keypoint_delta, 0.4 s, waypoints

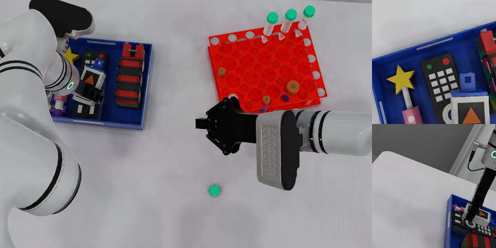R 26 750 210, -76 61 24, -1 -38 92, 0. L -190 851 296, 6 99 15, 93 0 -36, 38. Camera 932, 0 96 27, 100 0 0

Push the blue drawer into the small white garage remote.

R500500500500500500500500500 L500517500464499515534499487
